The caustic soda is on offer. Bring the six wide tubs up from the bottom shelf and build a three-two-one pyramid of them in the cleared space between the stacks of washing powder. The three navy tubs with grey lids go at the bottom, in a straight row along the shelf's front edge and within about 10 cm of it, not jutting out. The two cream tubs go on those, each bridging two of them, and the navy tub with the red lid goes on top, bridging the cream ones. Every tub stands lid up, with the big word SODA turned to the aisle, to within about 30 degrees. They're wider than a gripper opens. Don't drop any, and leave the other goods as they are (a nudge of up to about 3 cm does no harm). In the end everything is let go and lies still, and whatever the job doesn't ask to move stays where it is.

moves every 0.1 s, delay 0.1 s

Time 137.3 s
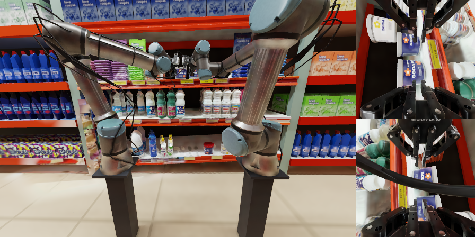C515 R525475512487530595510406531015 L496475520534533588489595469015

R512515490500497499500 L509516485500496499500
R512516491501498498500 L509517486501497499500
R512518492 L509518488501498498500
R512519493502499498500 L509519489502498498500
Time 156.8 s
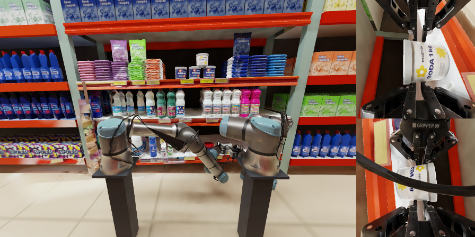C515 R626649529497518598509402518015 L601649541547521586490598481015

R498498501 L504499496
R498498501 L504499496
R498498501 L504499496
R498498501 L504499496
R495491499 L502492494
R493484496 L500485491500502500500
R486475488500501500500 L492476484500503499500
R480468481500503499500 L486466478500505498500
R474464475500504499500 L480461471500506498500
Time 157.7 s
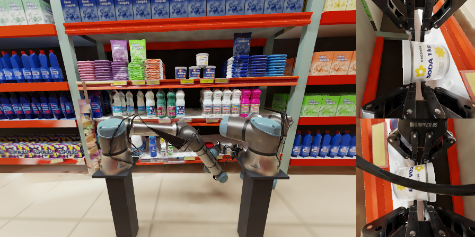C515 R625646528497518598509402518015 L600647540547521586490598481015

R469462470500505498500 L474459467500507498500
R466460468500506498500 L471458464500507497500
R464460466500506498500 L469457462500507497500
R463459467500507498500 L467456462500508497500
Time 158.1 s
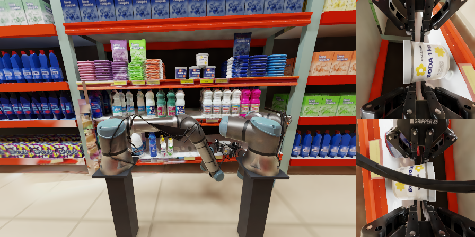C515 R619638521502519598509402518015 L593639533551521583490598481015

R463458467500507498500 L467456463500508497500
R462458468500507498500 L466456464500508498500
R462458469500506498500 L466456465500508498500
R462459470500506498500 L465457466500507498500
